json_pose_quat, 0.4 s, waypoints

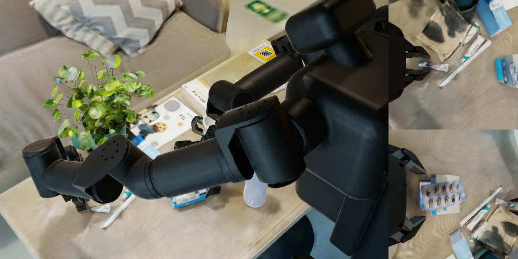R 312 90 17, 13 32 -94, 93 -38 0, 102. L 478 378 29, -7 -15 -99, -88 48 -1, 31. Camera -334 710 1164, 51 -47 -71, -68 -73 0
{"right": {"position": [0.312, 0.090, 0.017], "rotation": [0.098, -0.817, -0.550, -0.143], "gripper": 0.102}, "left": {"position": [0.478, 0.378, 0.029], "rotation": [0.070, 0.507, -0.858, 0.048], "gripper": 0.031}}

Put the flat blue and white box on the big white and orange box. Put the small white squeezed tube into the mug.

{"right": {"position": [0.312, 0.093, 0.009], "rotation": [0.099, -0.817, -0.549, -0.142], "gripper": 0.098}, "left": {"position": [0.474, 0.374, 0.020], "rotation": [0.071, 0.508, -0.857, 0.047], "gripper": 0.028}}
